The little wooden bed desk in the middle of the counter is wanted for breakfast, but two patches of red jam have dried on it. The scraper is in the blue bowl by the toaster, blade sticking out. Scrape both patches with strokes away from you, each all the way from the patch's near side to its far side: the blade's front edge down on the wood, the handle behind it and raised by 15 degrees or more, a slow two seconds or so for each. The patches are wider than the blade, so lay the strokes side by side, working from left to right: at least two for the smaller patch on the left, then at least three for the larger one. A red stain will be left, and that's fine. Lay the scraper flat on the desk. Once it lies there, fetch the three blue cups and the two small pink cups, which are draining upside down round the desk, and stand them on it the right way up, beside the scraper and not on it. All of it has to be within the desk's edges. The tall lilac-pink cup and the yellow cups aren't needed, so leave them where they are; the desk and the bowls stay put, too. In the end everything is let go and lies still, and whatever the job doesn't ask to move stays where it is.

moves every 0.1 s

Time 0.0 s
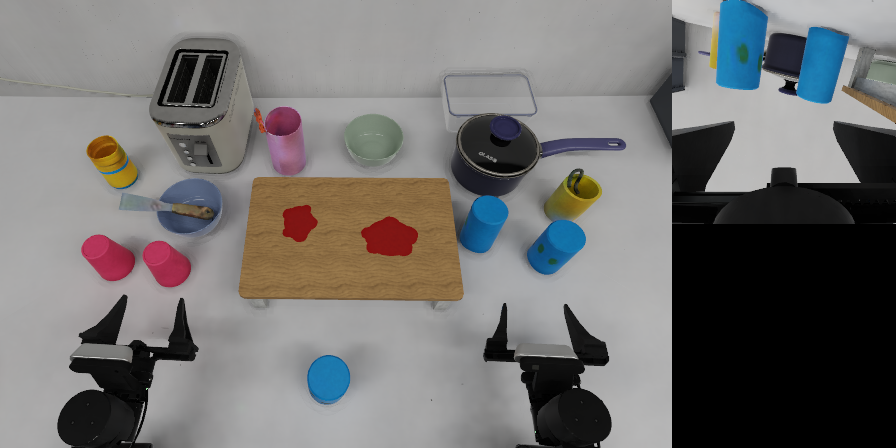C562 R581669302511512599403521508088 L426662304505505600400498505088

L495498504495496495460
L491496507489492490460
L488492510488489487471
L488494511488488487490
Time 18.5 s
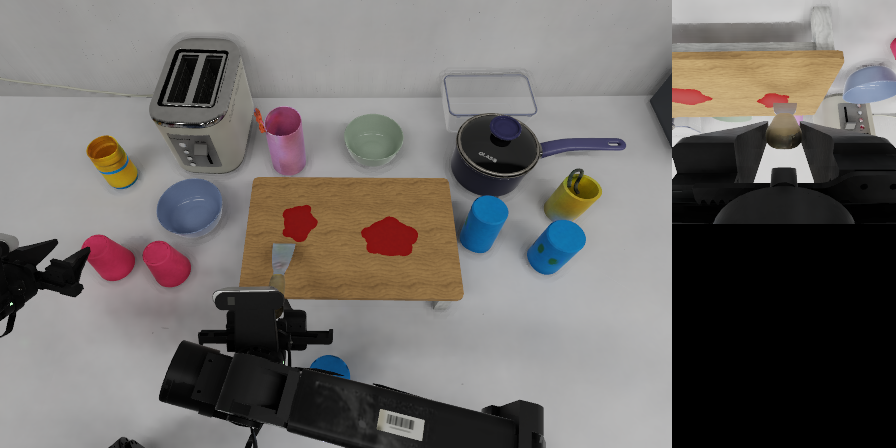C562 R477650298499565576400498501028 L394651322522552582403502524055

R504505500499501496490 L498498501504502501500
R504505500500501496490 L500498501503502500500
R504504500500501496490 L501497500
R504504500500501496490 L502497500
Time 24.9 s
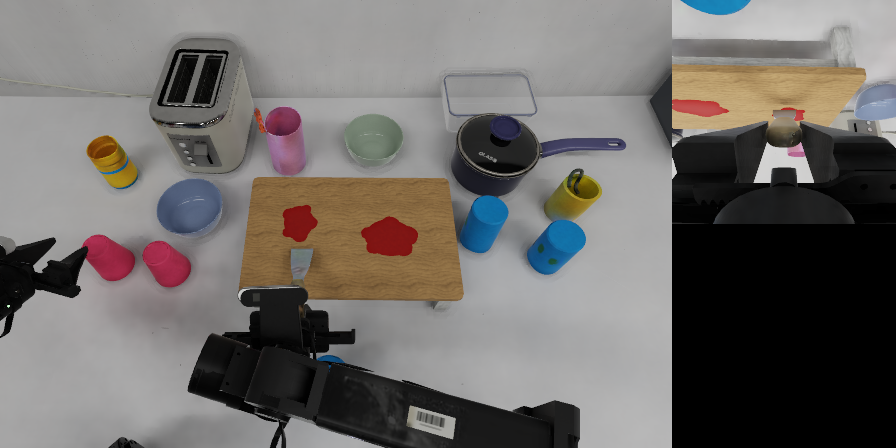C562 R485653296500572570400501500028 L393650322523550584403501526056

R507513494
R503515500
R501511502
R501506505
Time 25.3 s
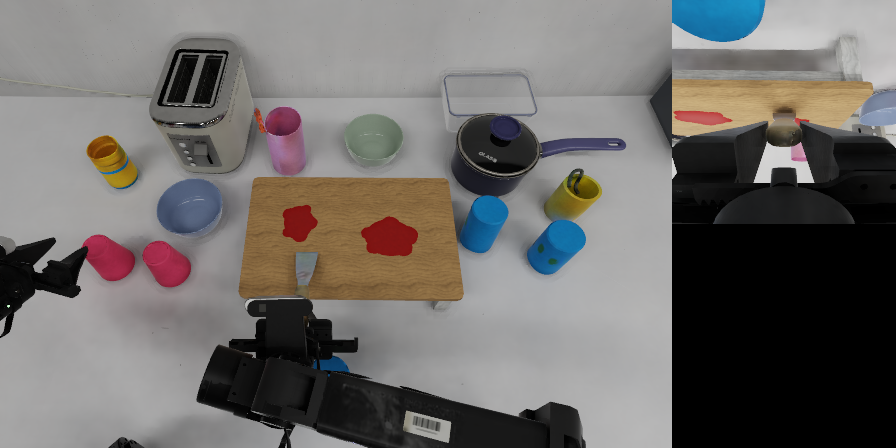C562 R485658296501570571400501501028 L393650322523550584403501526056

R502503509
R502501511
R502501511
R501501511
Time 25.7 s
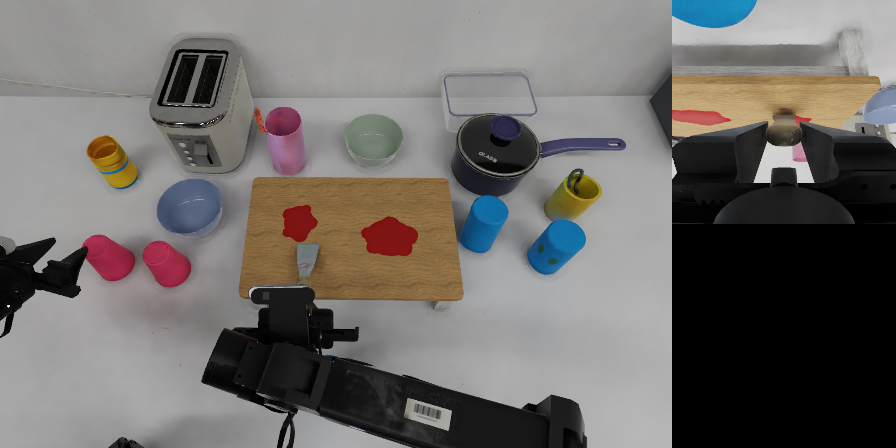C562 R486659300501570571400500502028 L393650322523550584403501526056

R501501511
R501501511
R500500511
R500500512
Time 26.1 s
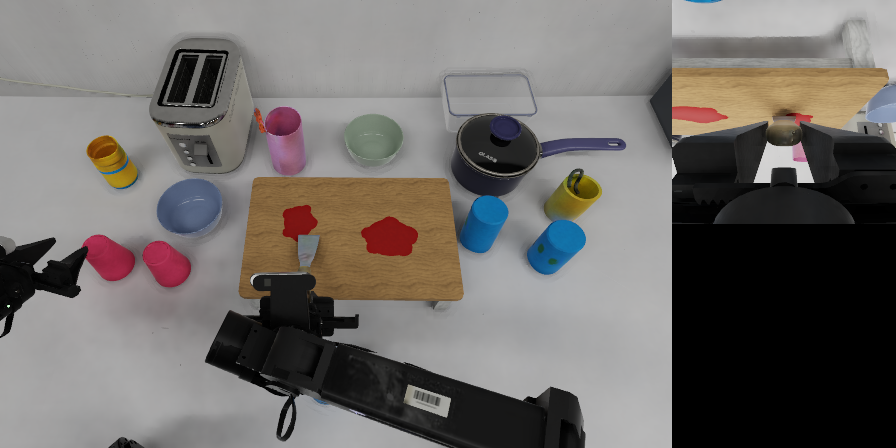C562 R486659304501571571400500502028 L393650322523550584403501526056

R500501512
R501501512
R500500511
R500500511
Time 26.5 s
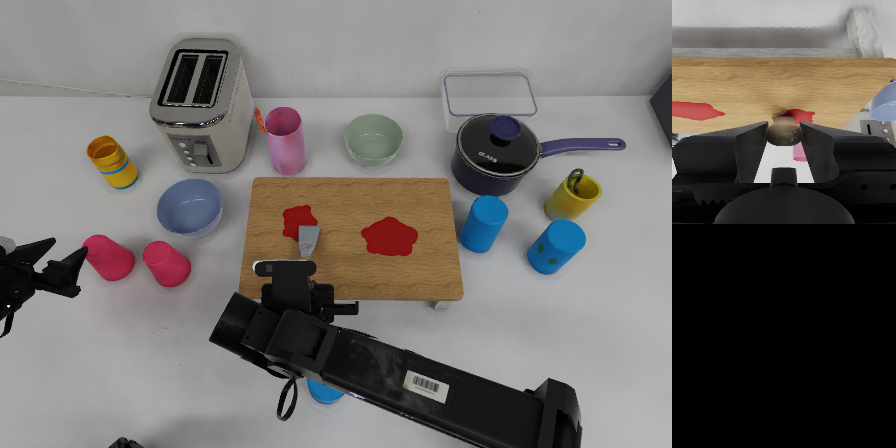C562 R486659308501571571400500502028 L393650322523550584403501526056

R500500511
R500500511
R500501512
R500501512
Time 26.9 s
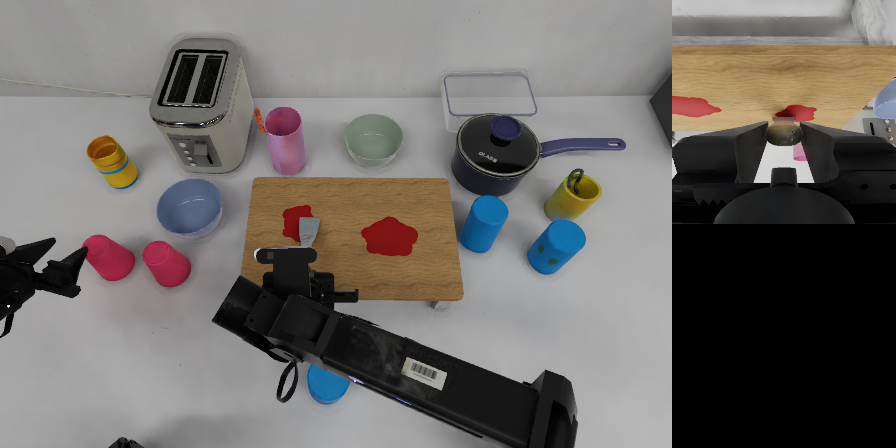C562 R486660314501571571400500502028 L393650322523550584403501526056

R500500512
R500500511
R500500511
R500501512
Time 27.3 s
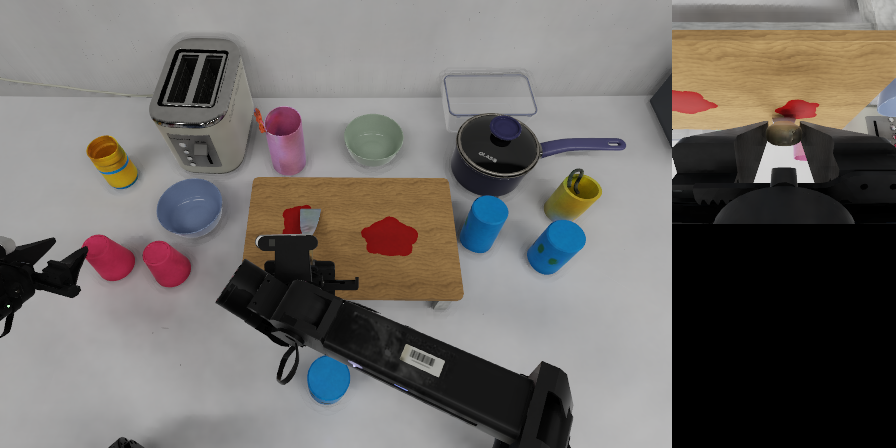C562 R486660317501571571400500502028 L393650322523550584403501526056

R500501512
R500501512
R500500511
R499488509
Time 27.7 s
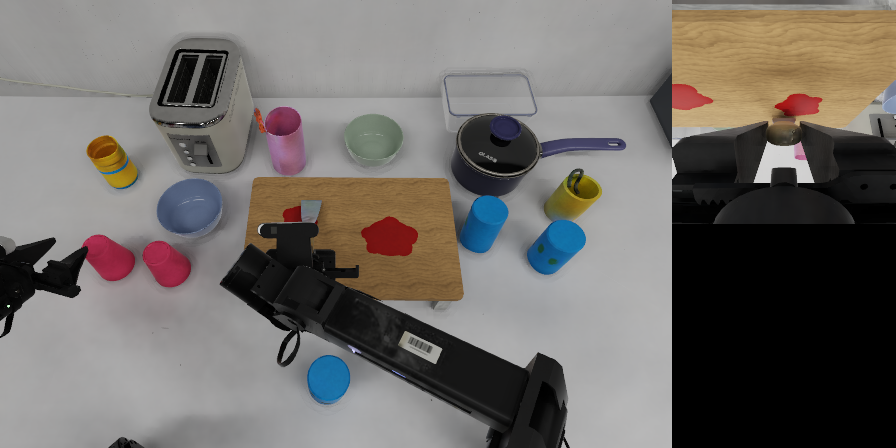C562 R486659323501571571400500502028 L393650322523550584403501526056

R499475506
R501480503
R503494499
R503503498
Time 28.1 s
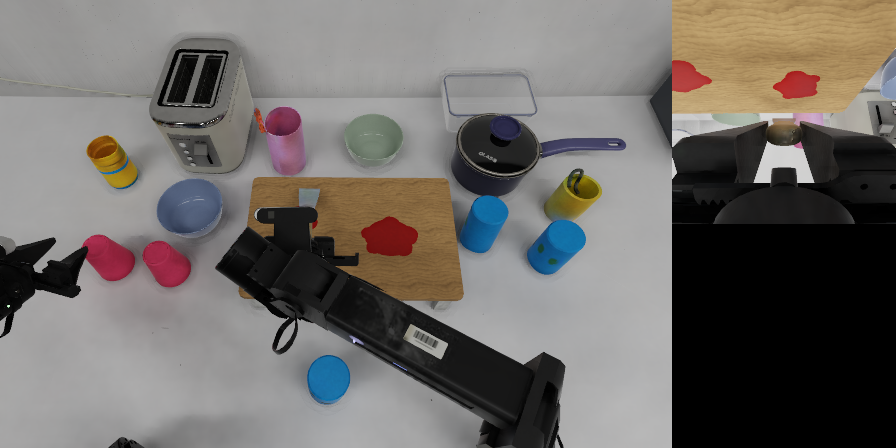C562 R486653324501570571400499502028 L393650322523550584403501526056

R501502499
hold
hold
hold
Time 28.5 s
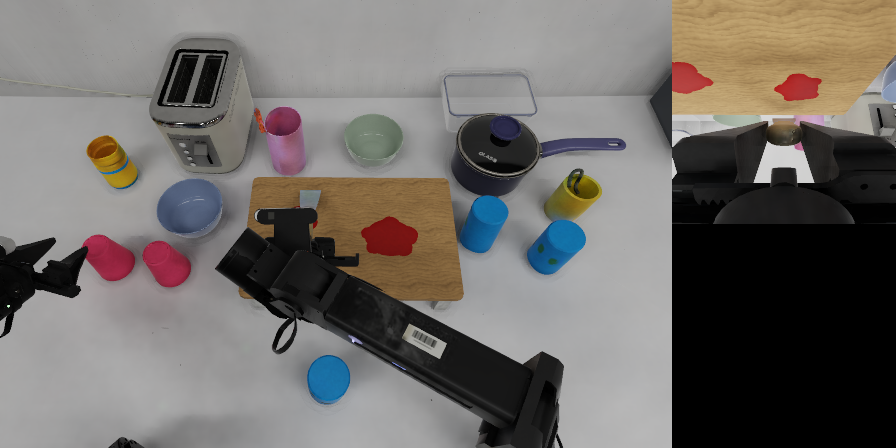C562 R486654324501571571400500502028 L393650322523550584403501526056

hold
hold
R507497487
R514494474499499500490
R517490465499499501490
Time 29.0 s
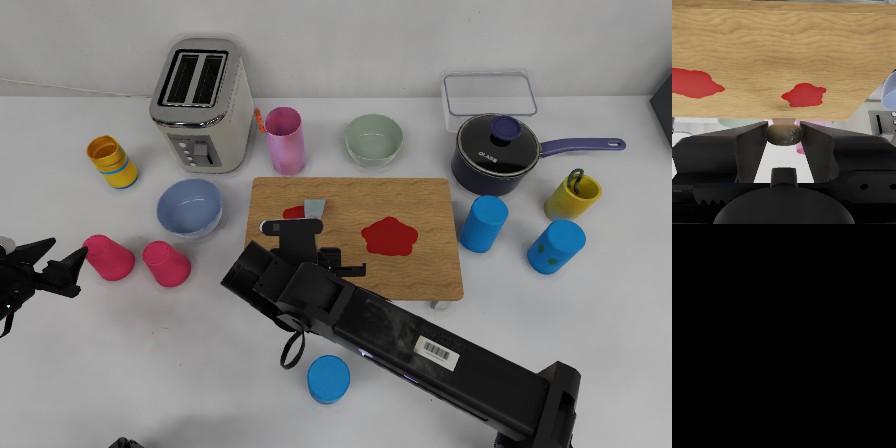C562 R489654320501572569400502500028 L393650322523550584403501526056

R512491477
R515495479499501501490
R520497475
R523494468499501501490
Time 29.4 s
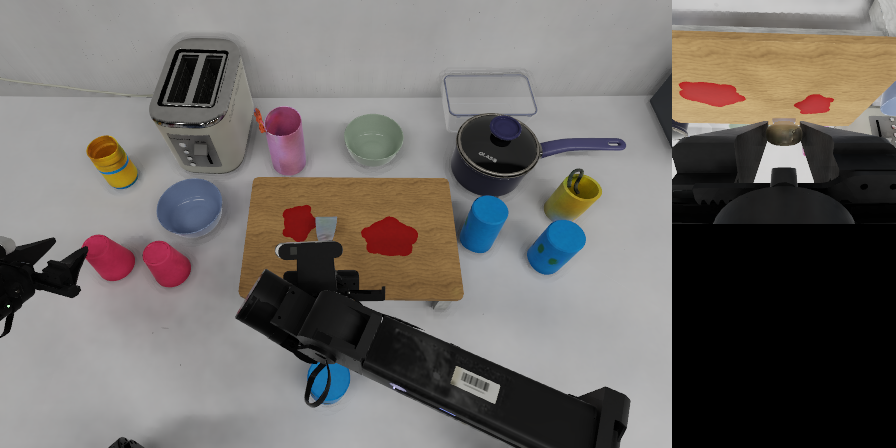C562 R495652308500573568400501499028 L393650322523550584403501526056

R516494478
R519497480
R523499477500502501490
R527498472
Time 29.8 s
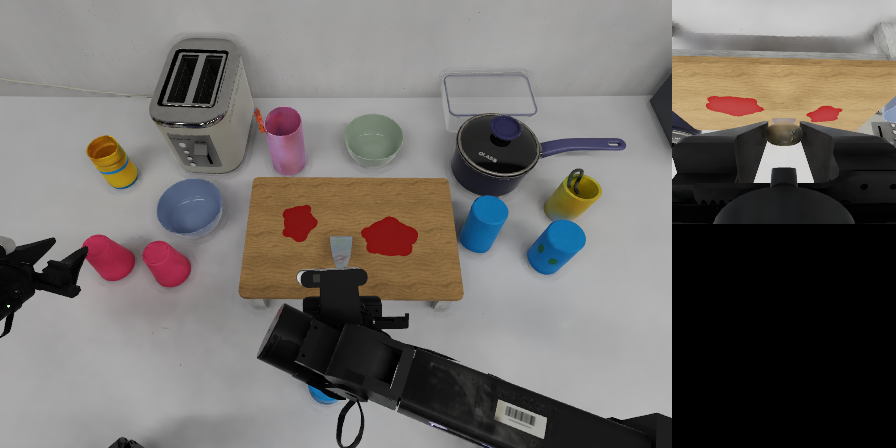C562 R503651299499575567400500499028 L393650322523550584403501526056

R520497482
R521500483500501500490
R526502480
R530502476
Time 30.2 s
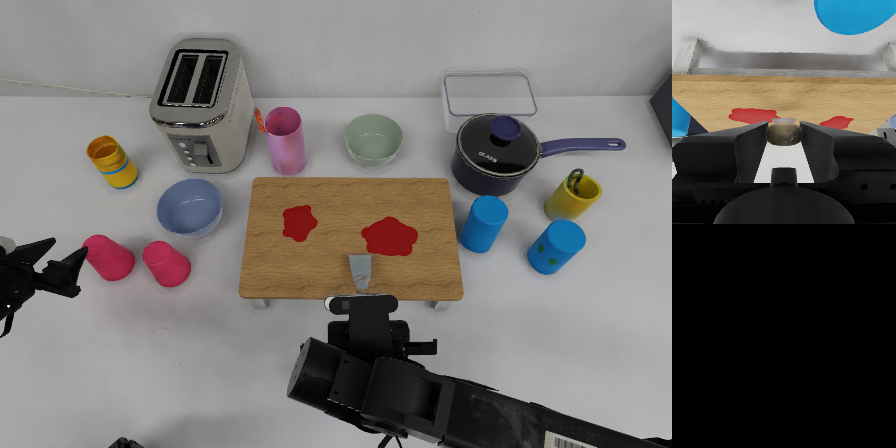C562 R511652290499575566400500499028 L393650322523550584403501526056

R520508485
R509514493
R502516500
R500513503
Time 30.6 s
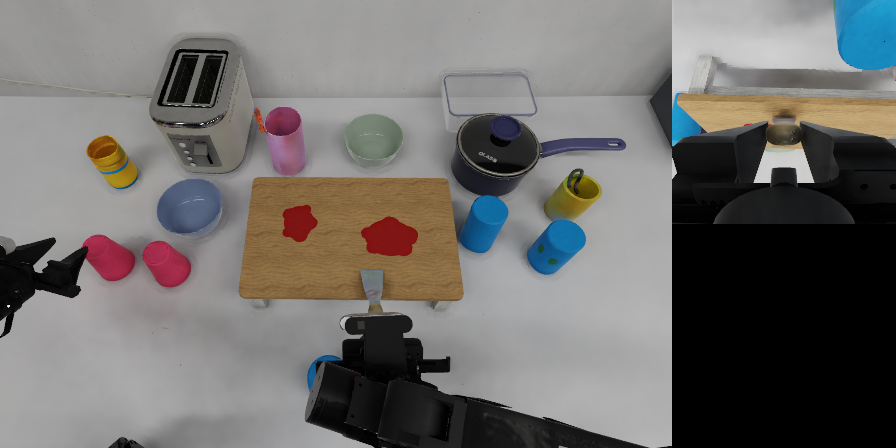C562 R514658287500575566400501499028 L393650322523550584403501526056

R500505508
R500502510
R501500512
R500501512
